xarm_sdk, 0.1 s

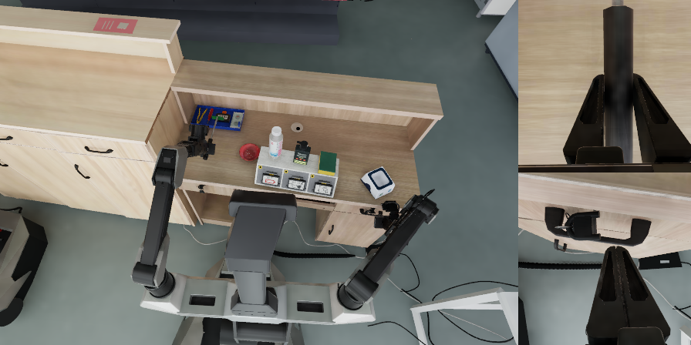R 338 -532 -47, 70 4 -72, 6 -100 1, 0. L 585 259 68, 60 -5 -80, -10 -100 0, 20. Camera -152 -27 1104, 51 3 -86, 6 -100 -1
right.set_servo_cartesian([338.1, -531.9, -46.5, 179.5, -44.3, 3.6])
right.set_gripper_position(0)
left.set_servo_cartesian([584.8, 258.5, 68.2, -179.7, -36.9, -5.7])
left.set_gripper_position(160)

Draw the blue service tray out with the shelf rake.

right.set_servo_cartesian([338.9, -531.2, -47.8, 179.8, -44.1, 3.5])
left.set_servo_cartesian([584.1, 258.0, 65.9, -179.8, -36.7, -5.6])
left.set_gripper_position(0)
